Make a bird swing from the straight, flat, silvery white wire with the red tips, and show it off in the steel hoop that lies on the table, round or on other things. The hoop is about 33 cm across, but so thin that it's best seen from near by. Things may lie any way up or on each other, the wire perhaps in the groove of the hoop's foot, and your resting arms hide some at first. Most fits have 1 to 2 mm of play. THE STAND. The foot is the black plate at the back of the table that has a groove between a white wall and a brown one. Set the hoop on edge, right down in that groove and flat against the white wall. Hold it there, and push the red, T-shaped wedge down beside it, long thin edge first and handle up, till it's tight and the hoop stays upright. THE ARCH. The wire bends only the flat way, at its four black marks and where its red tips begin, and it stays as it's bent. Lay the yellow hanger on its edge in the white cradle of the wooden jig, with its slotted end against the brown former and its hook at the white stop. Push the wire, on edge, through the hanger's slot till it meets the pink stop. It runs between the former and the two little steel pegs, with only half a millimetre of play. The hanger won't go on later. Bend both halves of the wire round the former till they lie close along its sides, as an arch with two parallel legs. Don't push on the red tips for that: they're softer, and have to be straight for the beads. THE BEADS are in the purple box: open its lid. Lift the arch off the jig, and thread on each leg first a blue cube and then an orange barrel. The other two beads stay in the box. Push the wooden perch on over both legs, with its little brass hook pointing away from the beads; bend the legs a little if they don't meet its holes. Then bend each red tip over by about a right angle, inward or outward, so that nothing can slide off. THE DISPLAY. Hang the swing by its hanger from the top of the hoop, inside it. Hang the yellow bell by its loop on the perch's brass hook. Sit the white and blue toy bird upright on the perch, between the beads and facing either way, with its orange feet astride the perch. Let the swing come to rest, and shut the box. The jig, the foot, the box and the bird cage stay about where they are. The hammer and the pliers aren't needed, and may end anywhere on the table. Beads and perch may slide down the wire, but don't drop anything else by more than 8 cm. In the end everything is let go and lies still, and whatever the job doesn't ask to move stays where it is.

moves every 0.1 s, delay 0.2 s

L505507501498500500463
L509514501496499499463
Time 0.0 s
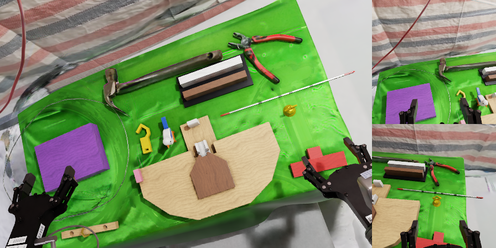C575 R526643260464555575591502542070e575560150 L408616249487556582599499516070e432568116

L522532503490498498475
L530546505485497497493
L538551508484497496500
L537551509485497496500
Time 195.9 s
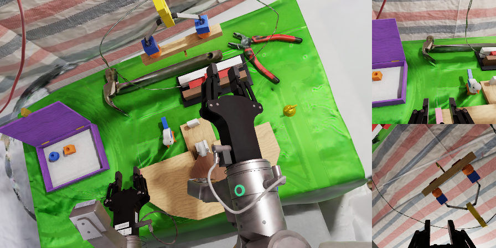C575 R485607288480519596427431498029e575569223 L428653249478550584597500526033e433575128

R522533489487511529500
R522532489487512530500
R523533488486513532500e501511430
R525535487486513533500e497508425
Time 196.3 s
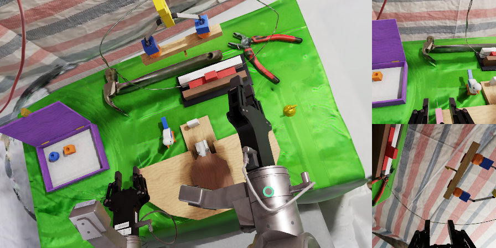C575 R493619285482529594465409521029e577572207 L428652249477550584597500526033e433575128

R530537486485514531500
R526535487486512529500
R523531489487512529500
R523532489487512529500
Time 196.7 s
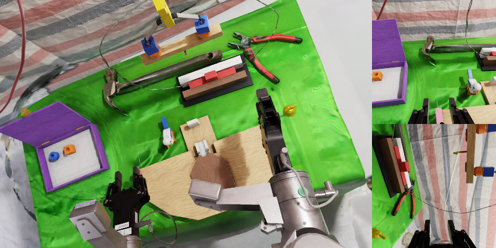C575 R501632281481540590513410542029e578574186 L428652249477550584597500526033e433575128

R522531489488511529500
R522531489488511529500
R522531490487511529500
R521530490487510528500
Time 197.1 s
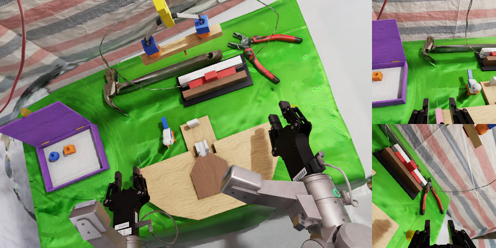C575 R508642278476546585550431552029e578573177 L428652249477550584597500526033e433575128

R522530490488510528500
R521531490488511529500
R519529491489510525500
R516525493490508522500
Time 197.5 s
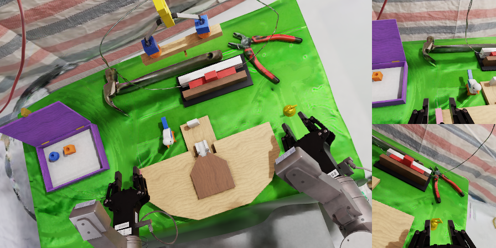C575 R516655275465550580582475551029e577572173 L428652249477550584597500526033e433575128

R509518499493505514500
R504513505497503507500
R495508509499501504500
R494508511
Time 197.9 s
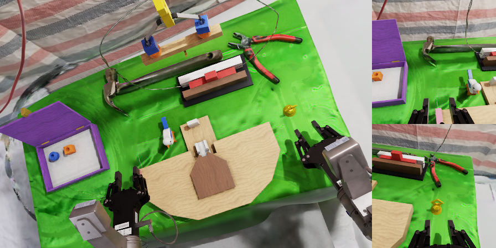C575 R521663274461550577589499546029e575573174 L428652249477550584597500526033e433575128

R494503508
R496501503
R497501500
R497500499
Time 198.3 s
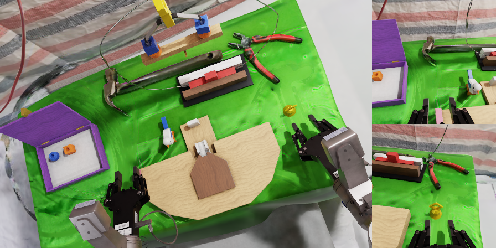C575 R520665277461550577589499545029e573574177 L428652249477550584597500526033e433575128

R496500499
R496499499
R497500499
R497500500
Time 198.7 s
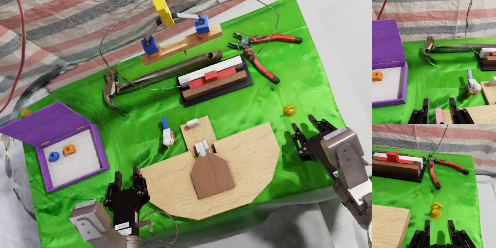C575 R520665276461550577589500545029e573574177 L428652249477550584597500526033e433575128

R498500499
R497500500
R497500500
R497500499
R497500499
R497500499
R497500499
R497500499
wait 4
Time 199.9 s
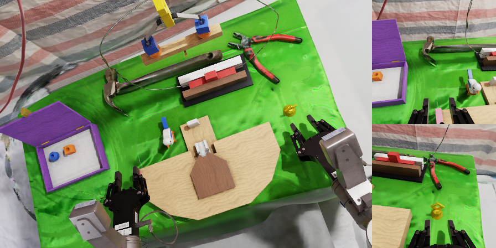C575 R519665276461550577589500545029e572575177 L428652249477550584597500526033e433575128

hold
R497503506500502500510
R494508512501503499510
R492510515501503499507
R493509516
R494508516
R494508516
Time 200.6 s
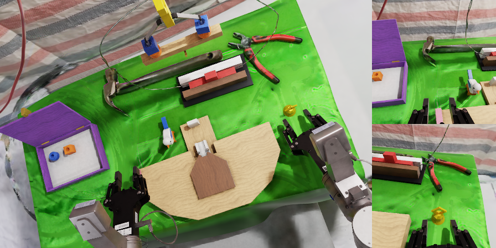C575 R517669281464550579591499542039e568577181 L428652249477550584597500526033e433575128

R495506512
R497504509
R499502504
hold
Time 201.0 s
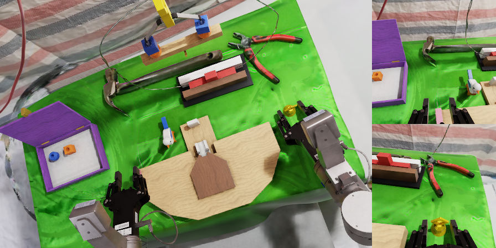C575 R515671286464550579591499542039e564579185 L428652249477550584597500526033e433575128

hold
hold
R500500500500500500461
R500500500500500500461
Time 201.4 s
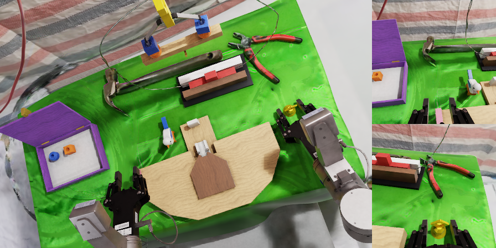C575 R515671286464550579591499542039e564579186 L428652249477550584597500526033e433575128

R500500500500500500474
R500500500500500500484
R500500500500500500484
R500500500500500500484
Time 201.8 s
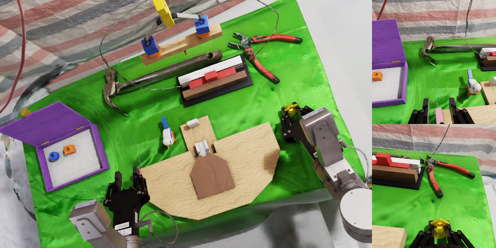C575 R515671286464550579591499542017e564579186 L428652249477550584597500526033e433576129

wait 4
R500496500 L507502502
R500492500 L514505504
R499478500 L533511509
R499467501 L546516513500502500500
R487458503501502500490 L549516513
R477457504500503500490 L539514511
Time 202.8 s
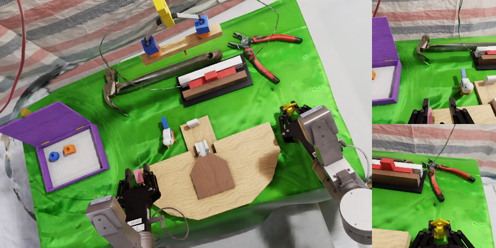C575 R513666286463550578590499543018e566578183 L436655252477550584596501526033e437577132

R465457505501503501490 L523510509e499506521
R462459506501503501490 L511507509e490505517
R459462506500504501490 L502505510
R458463507501504502490 L500506510
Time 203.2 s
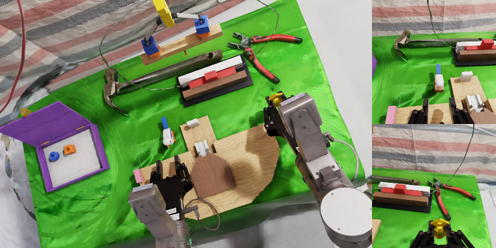C575 R502648288468551580592498538018e564577178 L449660256478550584597500525033e442580140

R454465509501504502490 L499504506
R454468509501504501490 L500501503e491502506
R453473510501504501490e474506519 Le489501505
R453479509500504501490e476506525
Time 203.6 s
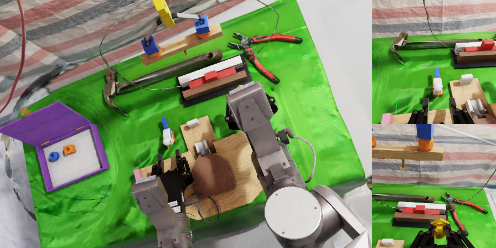C575 R485636290472550582594498533018e554579178 L449662258478550584597500526033e440581144

R464488513
R475492517501501501490
R490498519
R494499518e502502527 Le490501504
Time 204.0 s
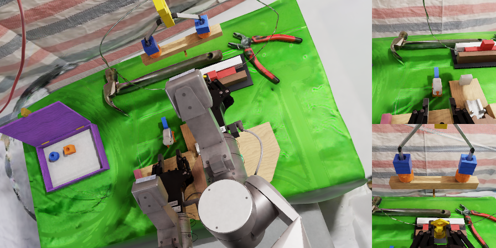C575 R471630294475550583596499529018e546581186 L449661259478550584597500525033e437581145

R498499512e507501521 Le491501504
R500498507
hold
R502501500
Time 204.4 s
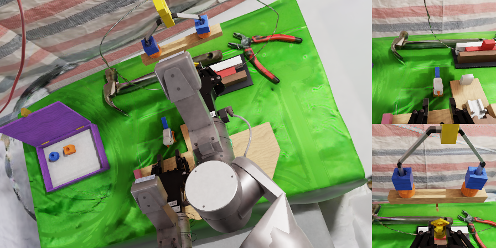C575 R469630298475550583596500528018e544581192 L449661259478550584597500525033e435581146

R502500500
R502500500
R502500501
R502500501
R502500500
R502500500
R502500501
R502500501
R502500500
R502500500
R502500500
R502501500
R502501501
R502501500
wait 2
R499500503501499501490
R498501506501498502490
R497502508501498502490
R497501510502498502490e508500517
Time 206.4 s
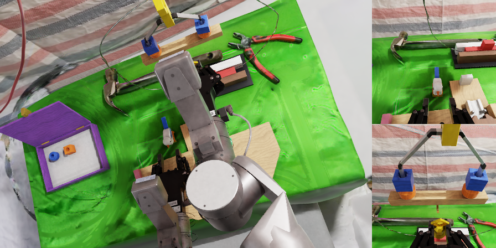C575 R468630299474549583596501530018e545581193 L449661259478550584597500525033e435581146

R498500510e508499519
R499499510
R498499509
R498502508
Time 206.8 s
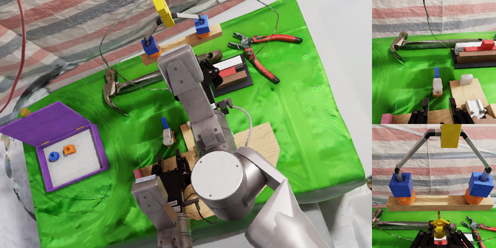C575 R467630302471547584595502532018e547581198 L449661259478550584597500525033e435581146

R498502505e502499512
R498502504e504499513
R499502505
R499503505
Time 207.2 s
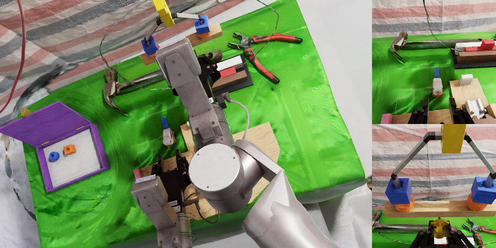C575 R466631304471547584595503532018e546581201 L449661259478550584597500525033e435581146

R499504503
R499505502
R498503500e502499508
Re503499507
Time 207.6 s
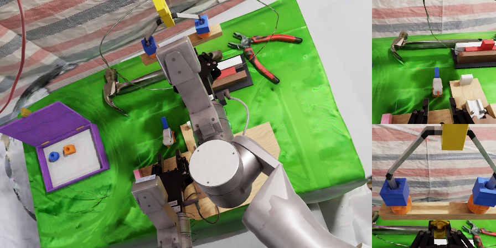C575 R466633306471546584595502532018e547581204 L449661259478550584597500525033e435581146

hold
hold
hold
hold
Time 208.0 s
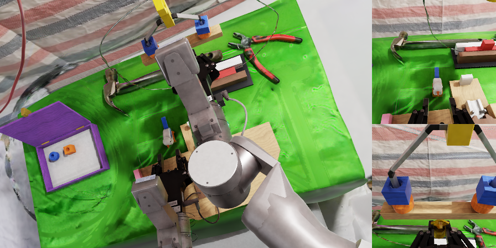C575 R466633306471546584595502532018e547581205 L449661259478550584597500525033e435581146

hold
hold
R500500501500500500518
R500500501500500500518
R500500500500500500516
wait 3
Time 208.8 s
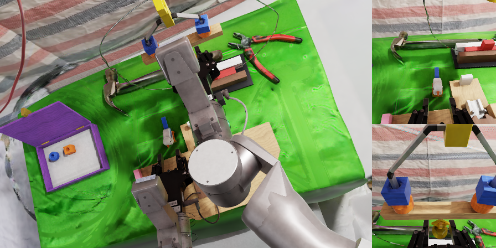C575 R466633306471546584595502532034e547580205 L449661259478550584597500525033e435581146

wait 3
R501499497
R502498495
R504493486
R506489479
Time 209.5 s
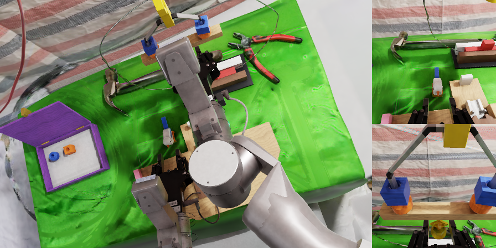C575 R466632305471546584595502532034e548581204 L449661259478550584597500525033e435581146

R509485470 L498505508e495502512
R513483466 L496510515499500500500e496503521
R521487471500498500500e534496483 L495510520
R529491479500496500500e541493487 L497509519
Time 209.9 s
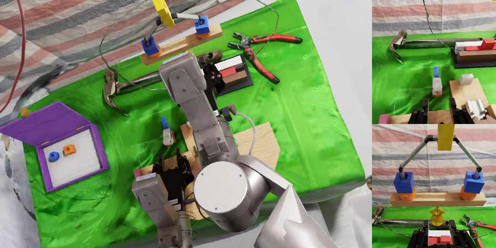C575 R469627297471546584595502531034e554581199 L448663260479550584597500525033e435581148

R544497490500494499500 L497508516
R552500496500493500500 L495508514
R558501500500493499500 L497506511
R558501500500493498500 L498504508
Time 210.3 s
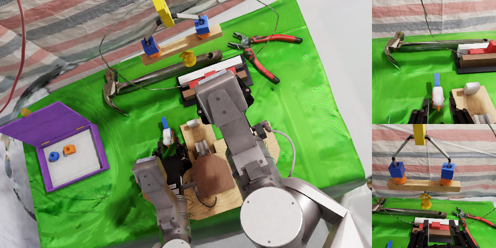C575 R482624290465546582593503538034e571577194 L447667267479550584597500524033e435582156

R558500500500493499500 L499502504e494500509
R557501500500493499500 Le492500507
R543501500500495498500e530475495
R528501499500497498500e517484495
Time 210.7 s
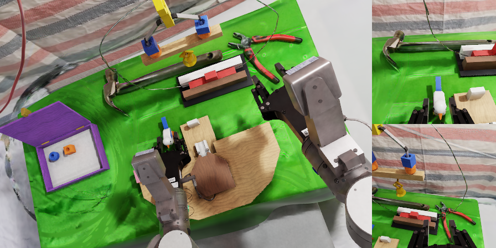C575 R507624291456546577588503548034e592566194 L446668269479551584597500525033e435582160

R511500498
R505500500
hold
hold
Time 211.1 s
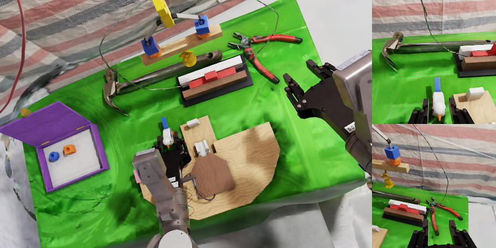C575 R514625291455547576586502550034e598560193 L446668269479550584597500525033e434582161

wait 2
L500500500500500500466
L500500500500500500466
L500500500500500500479
L500500500500500500483
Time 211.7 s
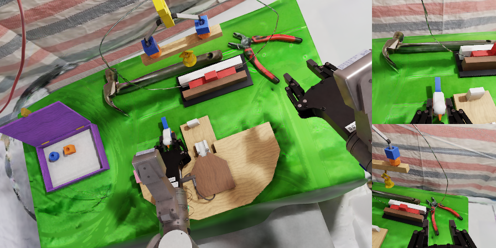C575 R514624291455547576586502550034e599560193 L446668269479550584597500525020e434582161

L500500500500500500483
L500500500500500500483
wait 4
L500495500
L500491500
L503478501
L504467501500502500490
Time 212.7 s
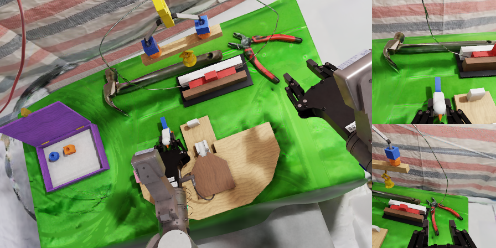C575 R514624291455547576586502550034e599560193 L445666270478550584597501525018e432582159

L511456506500506499490
L516452509499510500490
L520448511499511499490
L521448511499512499490
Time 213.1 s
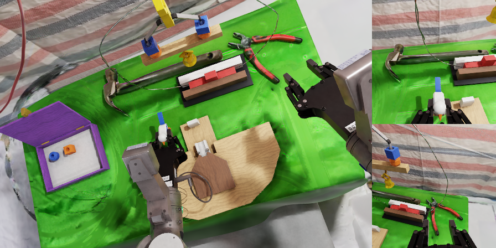C575 R514624291455547576586502550034e599560193 L448654271482552584598502520018e427581154

L521447512499512499490
L520447513500512500490
L520446514500512500490
L520447513499512500490
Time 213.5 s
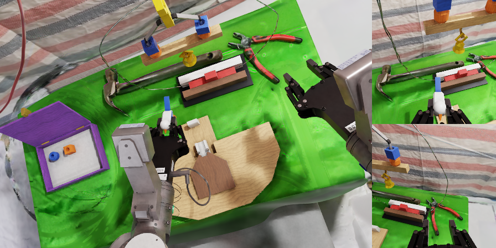C575 R514624291455547576586502550034e599560193 L456633276498555583600502501018e419580153

L519446515500511499490
L517447516501509499490
L513460525503497500490
L512471534504487500490
